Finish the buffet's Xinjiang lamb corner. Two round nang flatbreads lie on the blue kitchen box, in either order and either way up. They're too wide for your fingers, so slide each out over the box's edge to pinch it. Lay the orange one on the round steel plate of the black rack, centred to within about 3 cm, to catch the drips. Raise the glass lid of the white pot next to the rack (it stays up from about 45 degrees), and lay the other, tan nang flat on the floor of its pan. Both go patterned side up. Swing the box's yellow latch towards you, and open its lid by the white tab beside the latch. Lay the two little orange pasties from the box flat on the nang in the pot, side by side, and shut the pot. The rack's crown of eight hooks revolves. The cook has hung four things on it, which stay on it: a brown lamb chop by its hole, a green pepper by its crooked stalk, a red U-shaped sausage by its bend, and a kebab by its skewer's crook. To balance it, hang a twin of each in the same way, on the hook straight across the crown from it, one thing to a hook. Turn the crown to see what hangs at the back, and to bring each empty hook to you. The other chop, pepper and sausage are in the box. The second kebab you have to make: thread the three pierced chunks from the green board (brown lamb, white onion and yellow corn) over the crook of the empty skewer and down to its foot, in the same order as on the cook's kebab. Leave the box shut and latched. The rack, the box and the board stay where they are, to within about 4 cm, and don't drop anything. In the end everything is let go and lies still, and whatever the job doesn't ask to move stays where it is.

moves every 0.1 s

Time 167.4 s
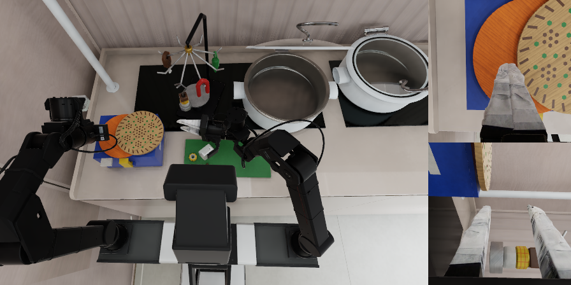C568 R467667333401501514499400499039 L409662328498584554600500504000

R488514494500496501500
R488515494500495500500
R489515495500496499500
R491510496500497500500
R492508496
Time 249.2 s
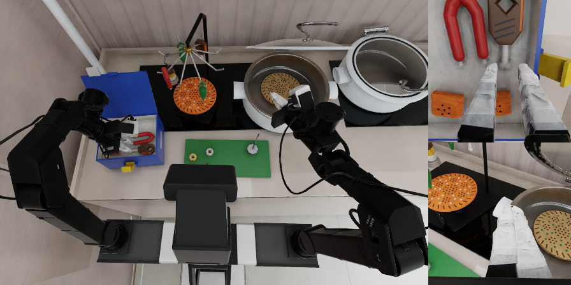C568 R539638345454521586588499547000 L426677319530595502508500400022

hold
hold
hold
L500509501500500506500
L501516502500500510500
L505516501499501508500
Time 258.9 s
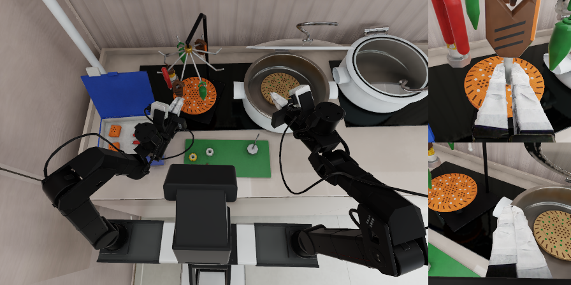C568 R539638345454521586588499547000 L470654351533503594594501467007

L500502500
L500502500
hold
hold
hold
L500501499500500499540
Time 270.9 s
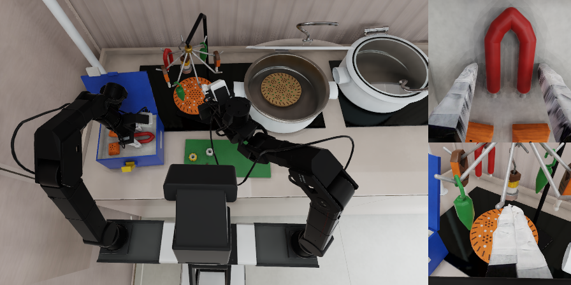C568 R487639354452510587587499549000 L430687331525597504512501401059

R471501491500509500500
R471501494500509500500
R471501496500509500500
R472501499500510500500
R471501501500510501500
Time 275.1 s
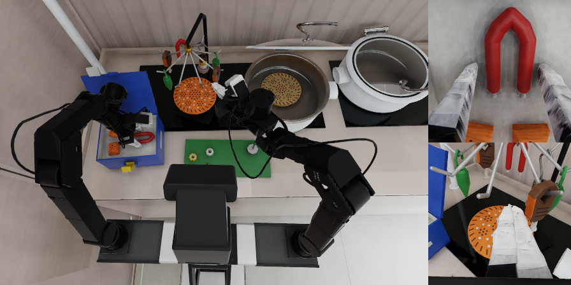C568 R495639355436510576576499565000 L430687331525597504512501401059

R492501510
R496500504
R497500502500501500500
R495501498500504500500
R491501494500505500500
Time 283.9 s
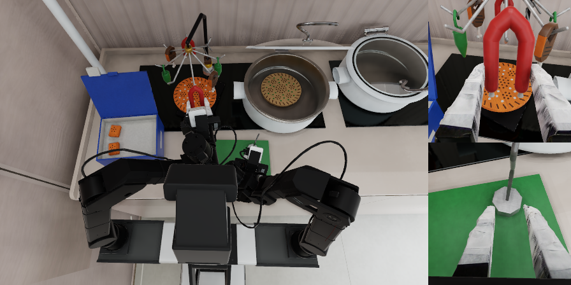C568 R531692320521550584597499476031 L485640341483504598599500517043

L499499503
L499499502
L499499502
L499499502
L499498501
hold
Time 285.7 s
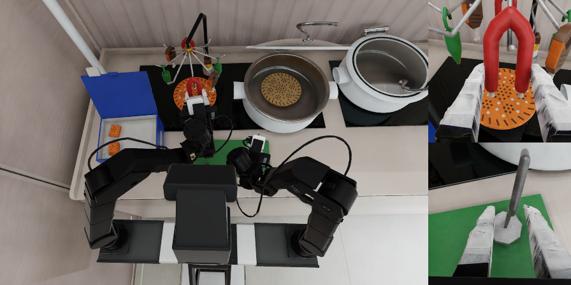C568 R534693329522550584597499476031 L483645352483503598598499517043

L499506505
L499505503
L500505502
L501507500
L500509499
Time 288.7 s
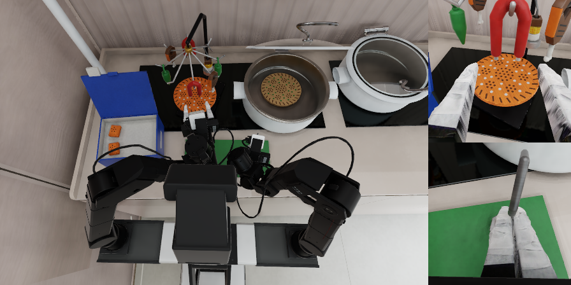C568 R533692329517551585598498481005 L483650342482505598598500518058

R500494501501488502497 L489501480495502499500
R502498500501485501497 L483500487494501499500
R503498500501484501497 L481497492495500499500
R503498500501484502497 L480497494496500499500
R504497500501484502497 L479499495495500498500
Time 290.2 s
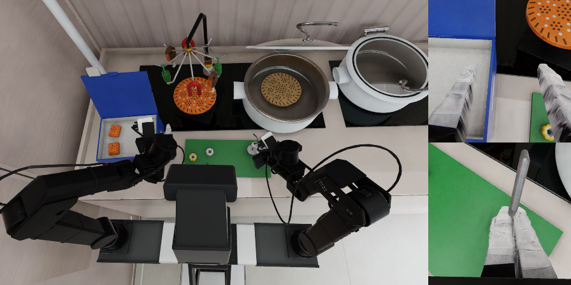C568 R531692328450552570581500559005 L451663330488546588599501513058

R501495503502490501497 L459506491490499498500
R502496503501491501497 L461505492491499498500
R502496503501490501497 L460505492492498498500
R501496503501488501497 L459507491491498498500
R501496504502491501497 L466505493493498498500
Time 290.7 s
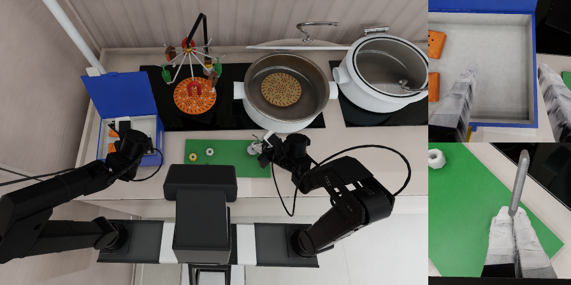C568 R531691328436551558568500574005 L435668327491561579599501511058

R501496504502489501497 L465505493493497498500
R500498502501485500497 L463507491491498498500
R503498505500491500497 L470505493495497499500
R502497505501491501497 L470503494495496499500
R500497502501487501497 L470507492492499499500
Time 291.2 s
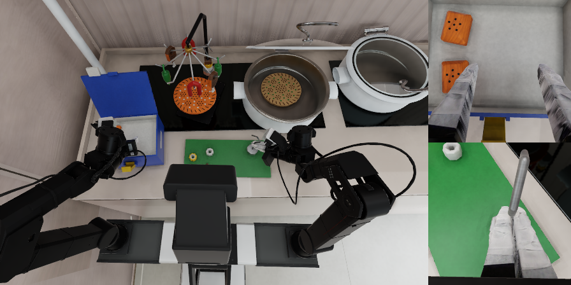C568 R530691327425550543549500587005 L423672324494572570600500509058

R501498503500492500497 L475504495495497500500
R501497504501493500497 L476503496496496500500
R500497502502491501497 L479505495495499499500
R501498504501492501497 L476505495495498499500
R502499504500496501497 L483501497497497500500
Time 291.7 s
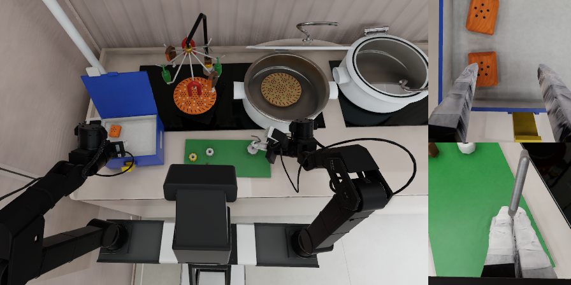C568 R530691327420550532537499593005 L415675322494577563600500510058

R501499503 L486501497498498500500
R501500502 L489502497498500500500
R500501501501499500497 L488502497497498500500
R500501501 L489502497497498500500
R500501501 L490501498498499499500
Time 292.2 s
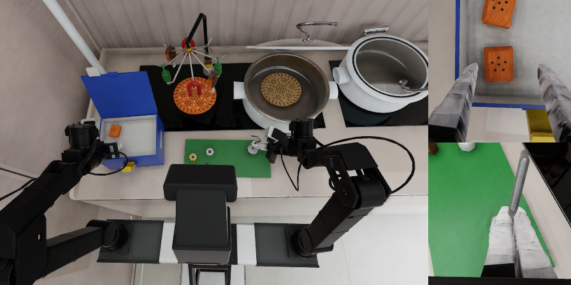C568 R530692327419551531536500593005 L409676320494580559599500511058

R500500502 L491502498498500499500
R500500502501499501497 L490502498
R500500501 L492502499498499500500
L495501499
R501498502
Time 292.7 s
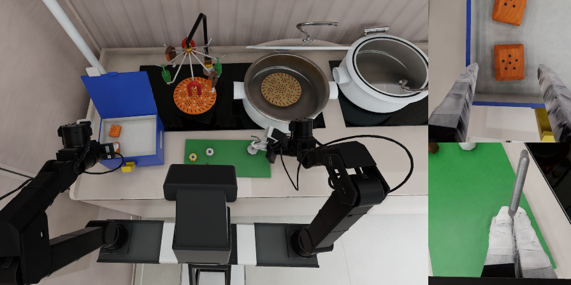C568 R530693327419550530535500594005 L407677320494582557599500511058

R501498502
R501498502
hold
hold
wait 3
R500500500500500500525 L501506501504498501488
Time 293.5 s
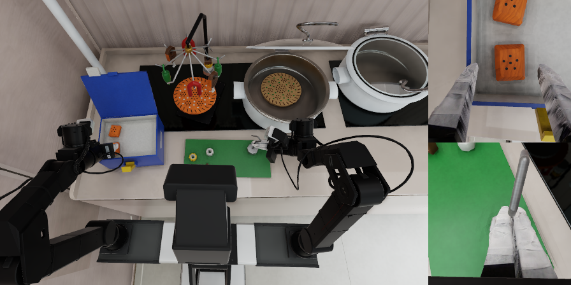C568 R531692328419550530535500594007 L406677320493581558599500512056

R500500500500500500525 L502511501508496502488
R500500500500500500518 L505518498507497501492
L506519497507499501500
R512499495 L504519499505499501500
R523498491 L503522499
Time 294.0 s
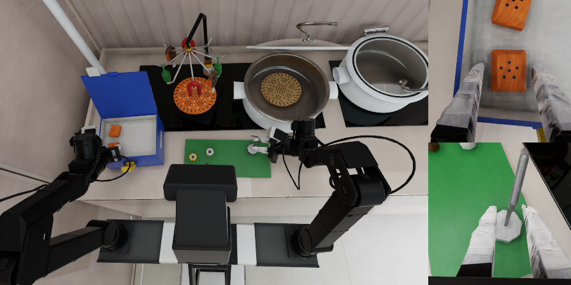C568 R533692327418549530533499594028 L407684322489573567599500517047

R532491490499504500500 L502515500
R533485489498507500500 L501510498
R521488492499505500500 L500503499
R512482498500508501500 L500502499
R507474502500512503500
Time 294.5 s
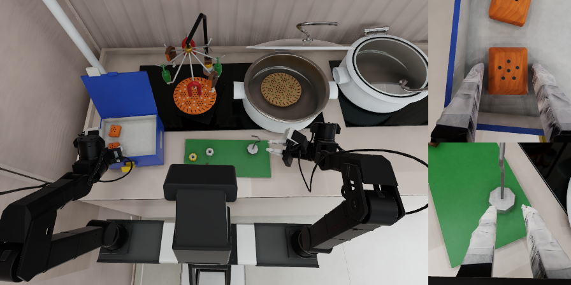C568 R544685324421549537544502590028 L407687322489574567599500516047

R504467506503513503500
R500468509505512503500
R497468511505511503500
R494466511505511504500
R492464513506511504500
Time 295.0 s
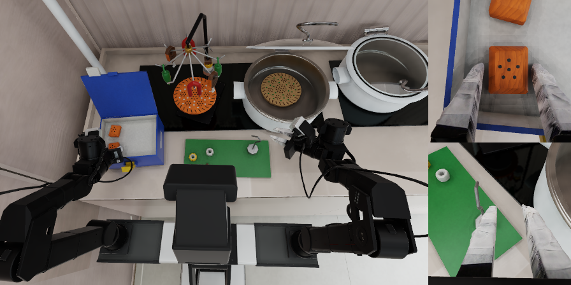C568 R545671330429543556562501578028 L407687321489574566599500516047

R491463515507511504500
R492471511506508503500
R492471511506508503500
R492468514505510504500
R492471511505507504500
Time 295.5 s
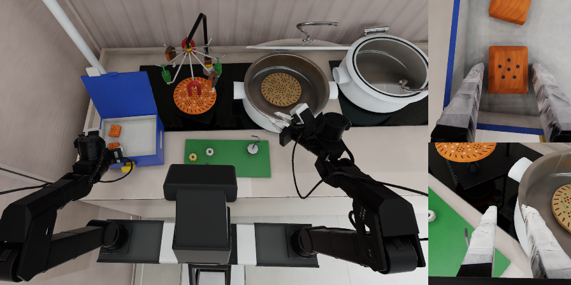C568 R542655338440532573577498564028 L407687321489574566599500516047

R492472509505506503500
R494475510504508503500
R493475509504507503500
R495484505503503502500
R495487503502502502500
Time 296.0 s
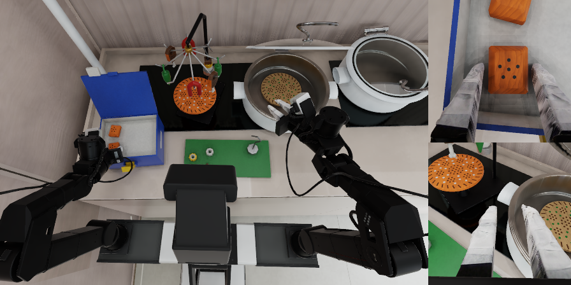C568 R540645342447526581583498555028 L407687321489574566599500516047

R496488504502504502500
R495488504502503502500
R496491503501502502500
R497492503501503501500
R497493503
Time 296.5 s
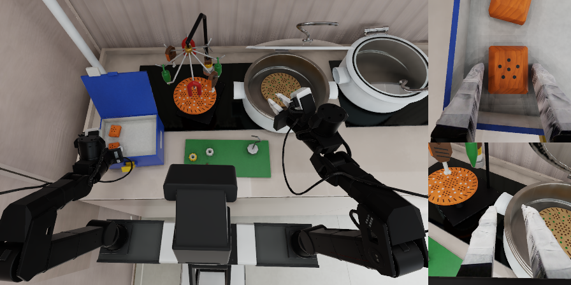C568 R540640345452522585587498550028 L407687321489574566599500516047

R496494502501502501500
R497494503
R497496502500501501500
R498498501
R498501500
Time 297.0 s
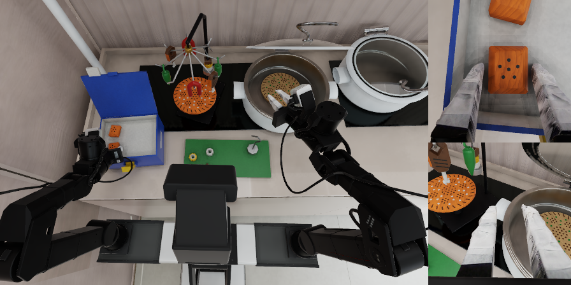C568 R539637346454520587588498547028 L407687321489574566599500516047

R498502499
R499502499
R499502499
R499502500
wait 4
L500500500500500500477
L500500500500500500477
L500500500500500500487
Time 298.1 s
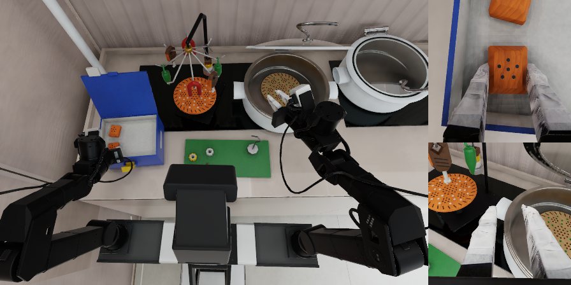C568 R539638346454520586588499547028 L407687321489574566599500516035

L500500500500500500489
L500500500500500500489
L500500500500500500489
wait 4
L500487501
L500474502
L502462504501501500490
L504455507504502499490
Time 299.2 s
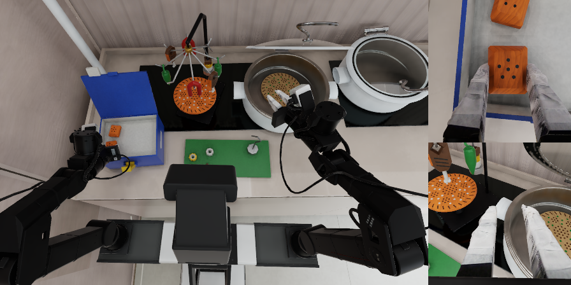C568 R539638346454521586588499547028 L408680321489576564599501516035

L517454507504505499490
L529455507503508500490
L542457508503512500490
L549460507502515499490
L549475503502516499490
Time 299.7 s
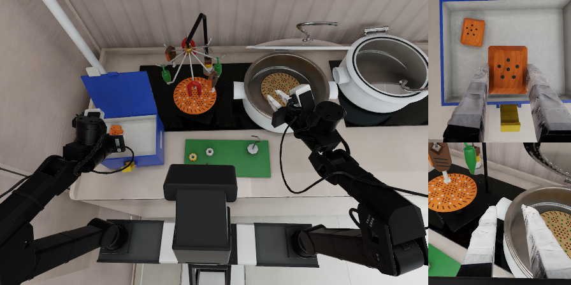C568 R539638346454521586588499547028 L422661323498574567600500503035

L547490500501515499490
L540499497499513500490
L539504496499512500490
L540507496500512499490
L542511494500513500490
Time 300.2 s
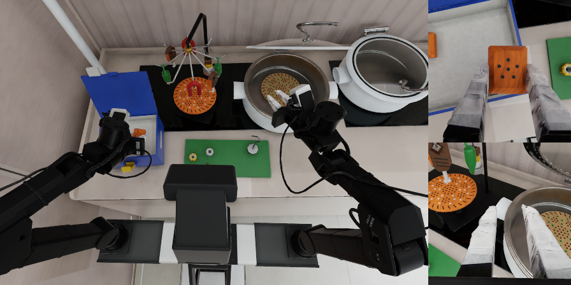C568 R539638346454521586588499547028 L440661322512573567599499484035

L528509495499509501490
L528512494499509500490
L531514494500510500490
L536518492499512501490
L526514494498508501490
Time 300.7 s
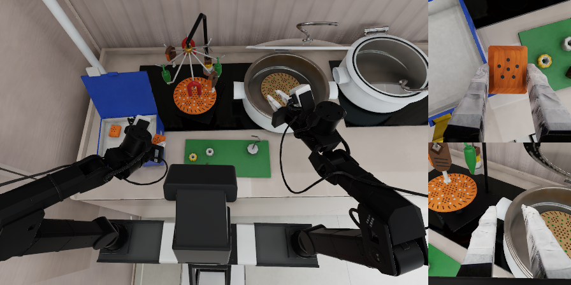C568 R539638346454521586588499547028 L454666319522574564595499469035

L526515494499508501490
L530516494500510500490
L535520492499512501490
L524516494499508501490
L526516493499508501490
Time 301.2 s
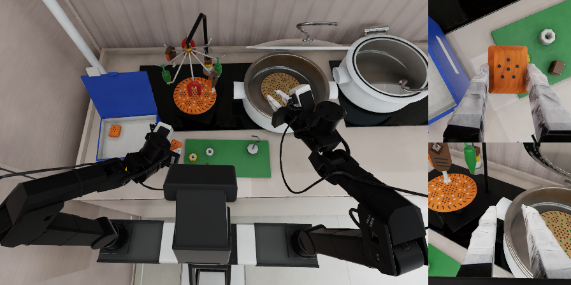C568 R539638346454521586588499547028 L466673317530573561590499457035

L530518493499510501490
L536521491499512501490
L524517493499508502490
L524518493499508502490
L530518493499510501490
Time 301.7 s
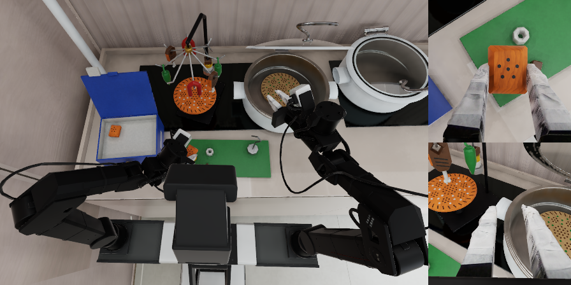C568 R539638346454521586588499547028 L479679314538573557583500445035

L536521492499511501490
L525517493499508501490
L525517494499508501490
L530517494500509501490
L536519493500511501490
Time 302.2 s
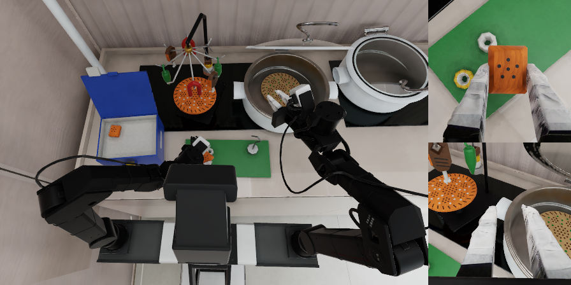C568 R539638346454521586588499547028 L492686311545574550574500433035

L526516494499508501490
L525517494499507501490
L529518494499509500490
L532519494500510500490
L519515496500506501490
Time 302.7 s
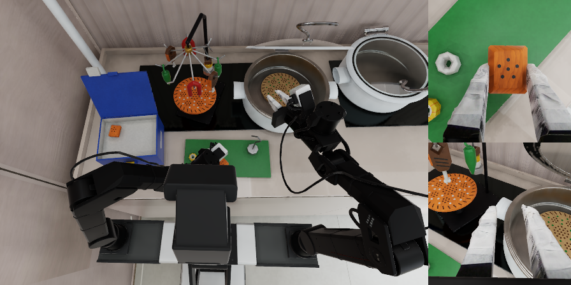C568 R539638346454521586588499547028 L504693308551574544565500424035

L512516499
L509517501
L509517501500502500490
L506517500
L504513500
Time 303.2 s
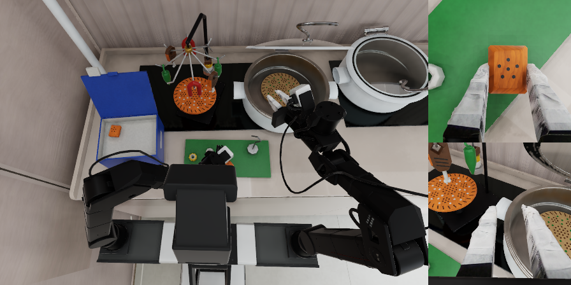C568 R539638346454521586588499547028 L508699308553573543563500423035

L502512500
L501510501
L501510501
L500509501
L500509501
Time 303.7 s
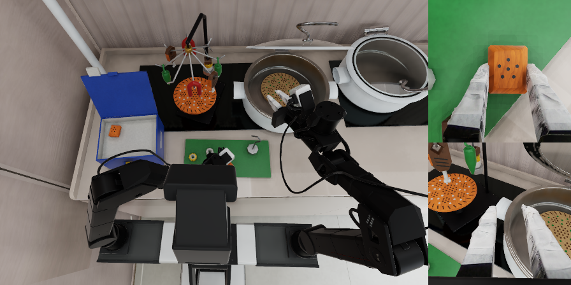C568 R539638346454521586588499547028 L509703308553574543563500422035

L500507501
L499504501
hold
hold
hold
hold
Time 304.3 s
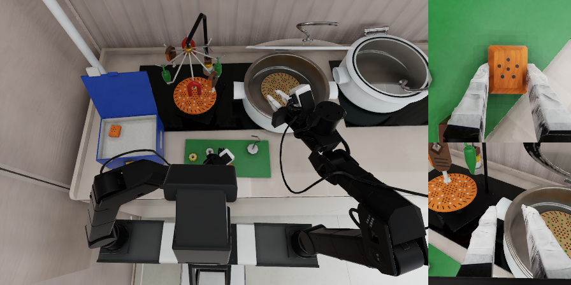C568 R539638346454521586588499547028 L509705308552574542563500422035

hold
hold
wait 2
R500500500500500500532 L501500500500501500515
R500500500500500500532 L501500500500501500515
R500500500500500500520 L500500501500500500511
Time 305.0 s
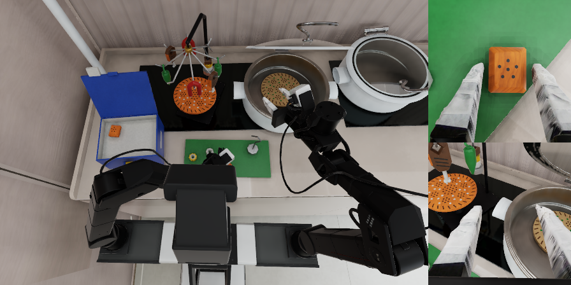C568 R539638346454521586588499547058 L509705308553574542562500422048

hold
hold
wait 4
R493511491497499498500 L498489498
R487521482493497495500 L496478497
R483526477491496494500 L497469497
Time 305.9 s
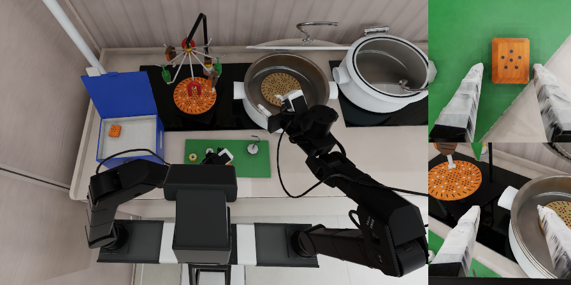C568 R536644342454528584587499549060 L506703307550576541562501422048

R484522477492497495500 L493461501501497497500
R483523477492496495500 L486460502500495498500
R483524478492496494500 L482461504500495498500
R484523479492497494500 L478462507501493497500
R484523479492497495500 L473465510501491498500
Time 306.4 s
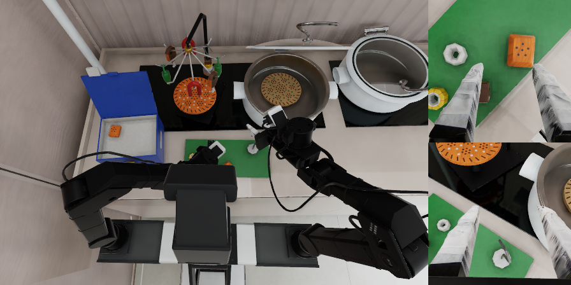C568 R528655332454544577585498553060 L499690308547577543568500427048

R484524479493496495500 L470467511500491499500
R489518485495497497500 L480474508501494498500
R490519486494498497500 L479474509501493498500
R489521484494498496500 L473475509500492499500
R485527481493497494500 L468471511500490499500
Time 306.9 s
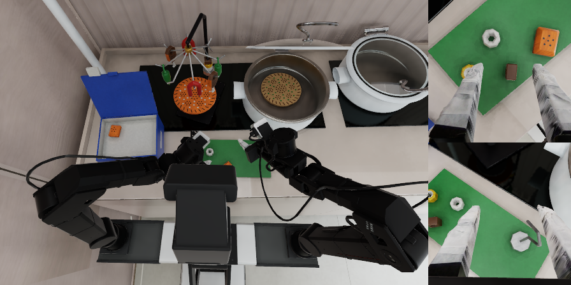C568 R522666324454554570583498556060 L487681312540579547576500435048

R490519487495498496500 L478476509501493498500
R490520487495497497500 L476479509501493498500
R490523485494498497500 L470482509500491499500
R487529482493497495500 L463480511500489499500
R491520488496498496500 L475483509501492498500
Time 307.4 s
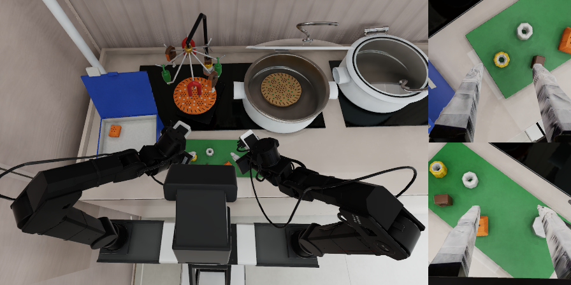C568 R516677317455564562580498559060 L474674316534579551584500445048

R491520489496498497500 L473485509501492498500
R490523488496498498500 L468489510500491499500
R489530484495497497500 L461489511500489500500
R493522489496498497500 L472491508500491500500
R493521489496498497500 L471494508500491499500
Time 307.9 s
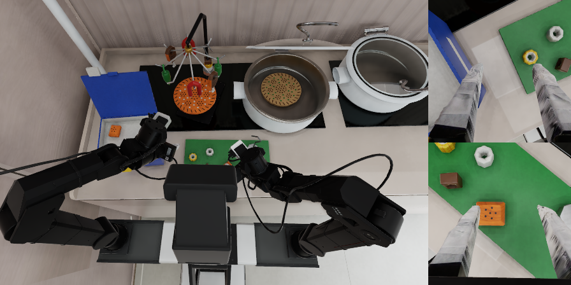C568 R512688312456570556579499562060 L461670321527579555590499457048

R491523488496499497500 L466497509500490499500
R489531485495498496500 L459498511500488500500
R492522489497498497500 L471497507500492500500
R497509495 L471499507500492500500
L466503508500491500500
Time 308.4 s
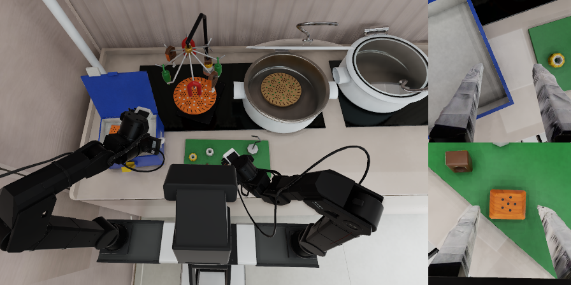C568 R509697307458575552577499564060 L448670325519580557595499470048

L459505510500488501500
L470502507500491500500
L471502507500492500500
L467503508500491500500
L459505510500488500500
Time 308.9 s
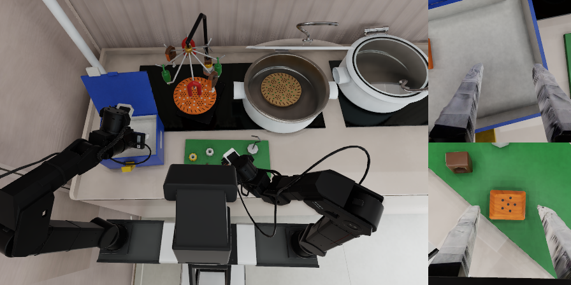C568 R509697307458574552577499563060 L433673330511581558599499483048

L472503506500491500500
L472503506500491501500
L468504508499491501500
L463506509499489500500
L471506507499491500500
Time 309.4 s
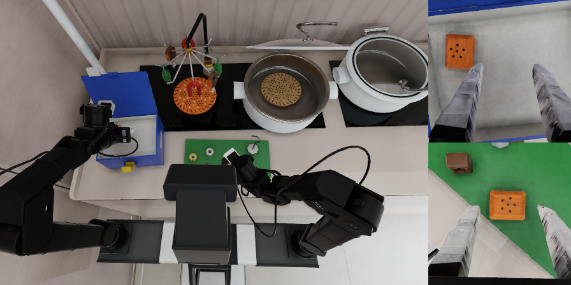C568 R509696307458574552577499563060 L419674334502581559600499498048

L476505506499493501500
L479505505499494501500
L480505505499494500500
L483504504499495500500
L486503504500496500500
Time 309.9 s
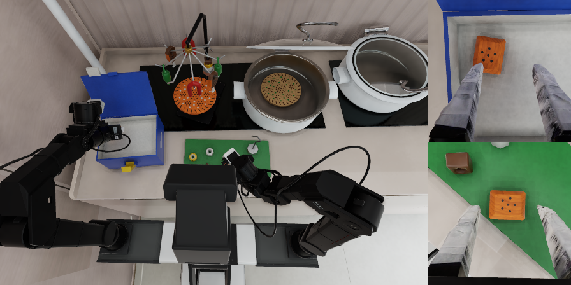C568 R509696307458574552577499563060 L410676336497582557600500506048

L489502503
L491502503500498500500
L491502502499497500500
L492502502
L492501503500497500500
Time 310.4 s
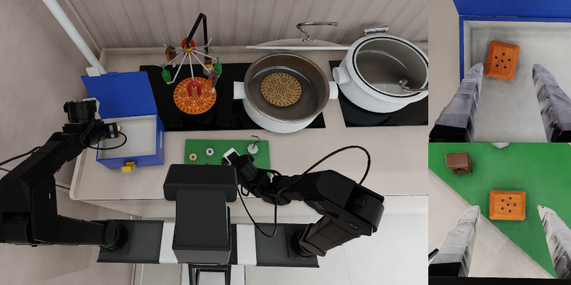C568 R509696307458574552577499563060 L407677337495582557600500509048

L494501502
L497500501
hold
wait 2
R499511501 L501505501500506500500
R499519502 L502509501500511500500
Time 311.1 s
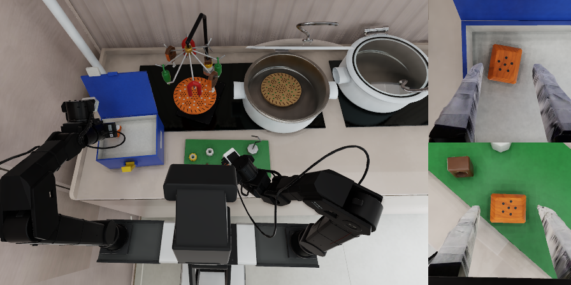C568 R508697308457573553577500563060 L406677338497581558600500505048

R501522501 L499511500500509500500
R502520501 L498514499499507500500
R500515502 L499514500499507500500
R500515502 L500514499498505500500
R501511501 L500511499499503500500
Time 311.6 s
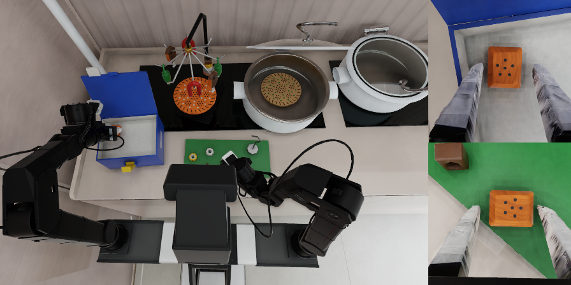C568 R508704308457573553577500563060 L406682338504581558600500492048

R501507501 L500510500
R501504500 L500510500
R501502500 L500510499
R501502500 L500510499
R501502501 L500509500
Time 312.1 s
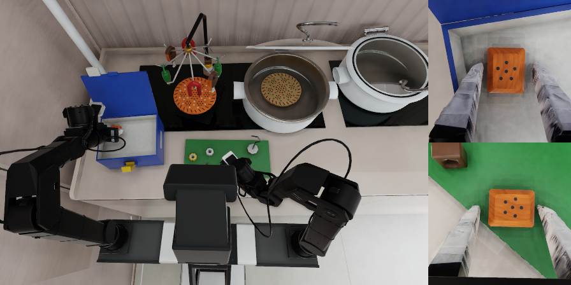C568 R508705308457574553577500563060 L406686339505581558600500492048

R501502501 L501506499
R501502500 L501504499
L501502499
hold
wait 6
R500500500500500500472 L500500500500500500475
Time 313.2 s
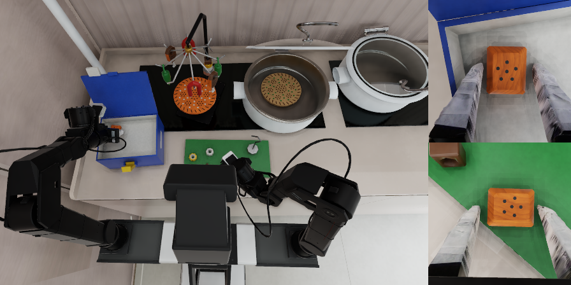C568 R508706308458574552577499563054 L406687339505581558600500492044

R500500500500500500472 L500500500500500500475
R500500501500500500483 L500500500500500500485
R500500500500500500489 L500500500500500500489
R500500500500500500489 L500500500500500500489
R500500501500500500489 L500500500500500500489
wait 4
R501486498
R503473497
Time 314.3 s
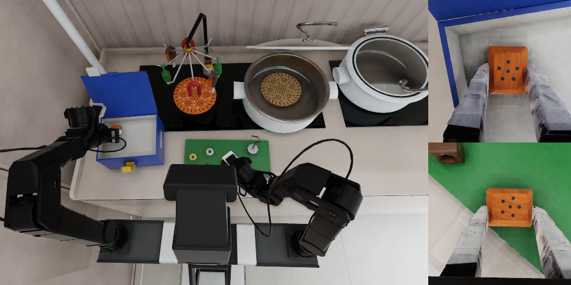C568 R509704308459576551577499564043 L406687339505581558600500492035

R505461498
R504456500502501503490
R514456504501503503490 L500485501
R523455508501503503490 L500469502
R527459511502504503490 L501466504
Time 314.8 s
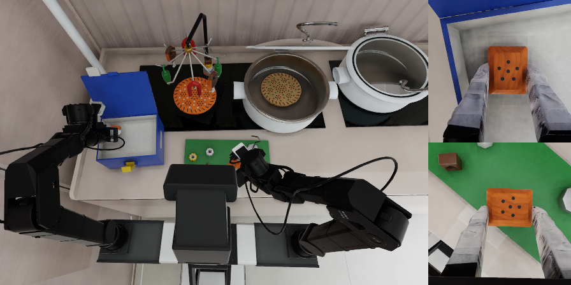C568 R517687309460575552579499561043 L406683338505583555600499492035

R526464511502504502490 L502468506504501501490
R524470509502503501490 L502477502
R524469511502504502490 L508483500501502500490
R525469512501505502490 L513485500501503500490
R526468514501506502490 L517487499501504500490
